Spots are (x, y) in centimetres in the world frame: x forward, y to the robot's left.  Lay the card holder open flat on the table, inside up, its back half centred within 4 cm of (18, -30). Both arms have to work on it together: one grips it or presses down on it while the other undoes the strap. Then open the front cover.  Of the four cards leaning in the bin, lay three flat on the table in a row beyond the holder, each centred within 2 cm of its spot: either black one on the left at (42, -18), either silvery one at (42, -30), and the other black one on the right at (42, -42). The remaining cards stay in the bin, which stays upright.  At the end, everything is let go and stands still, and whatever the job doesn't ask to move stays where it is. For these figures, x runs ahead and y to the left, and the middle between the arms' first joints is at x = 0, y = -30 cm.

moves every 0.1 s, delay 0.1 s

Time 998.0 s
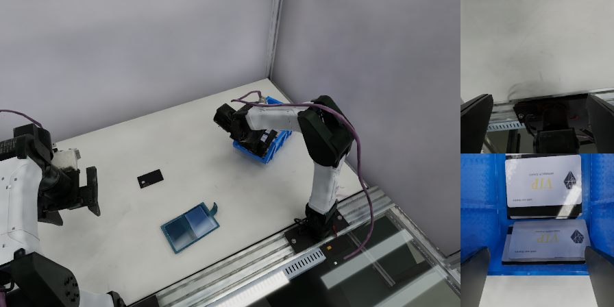C552 R522689411538572558579509439087 L405659327497599516596499527087

R505501497
R505501497
R505500497
R504500497
R503500497
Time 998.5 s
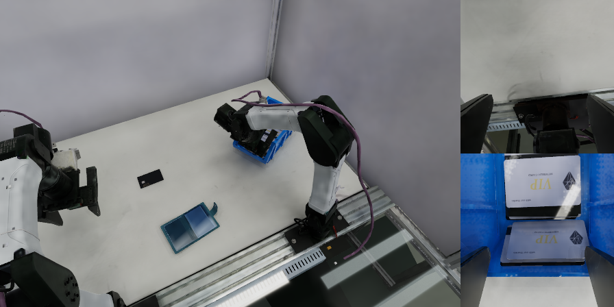C552 R523689411538572558579507439087 L405659327497599516596499527087

R503499498
R502499499
R501499499
hold
hold
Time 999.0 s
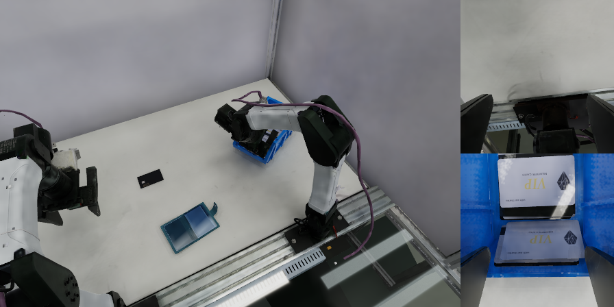C552 R524690411539573557579505439087 L405659327497599516596499527087

hold
R499498501
R499498501
R499498501
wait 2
R499501500
R500503499500500500500
R500505498499500499500
R500506497
R500507497499500499500
R500508496498500498500
R499507497
